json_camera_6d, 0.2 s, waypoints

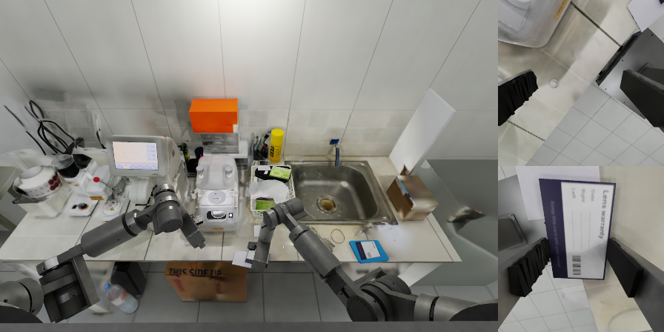R 43 363 938, -7 68 73, 24 -69 68, 55. L -197 262 885, 12 63 77, 59 57 -56, 84. Base. Camera 937, 0 -70 -71
{"right": {"position": [0.043, 0.363, 0.938], "rotation": [-0.967, -0.225, 0.117, 0.243, -0.694, 0.677], "gripper": 0.055}, "left": {"position": [-0.197, 0.262, 0.885], "rotation": [0.794, -0.528, 0.301, 0.595, 0.573, -0.564], "gripper": 0.084}, "base": [0.000, 0.000, 0.000]}

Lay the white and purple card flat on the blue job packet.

{"right": {"position": [0.043, 0.363, 0.938], "rotation": [-0.968, -0.224, 0.116, 0.242, -0.694, 0.678], "gripper": 0.053}, "left": {"position": [-0.197, 0.262, 0.885], "rotation": [0.794, -0.528, 0.302, 0.595, 0.573, -0.563], "gripper": 0.083}, "base": [0.000, 0.000, -0.001]}
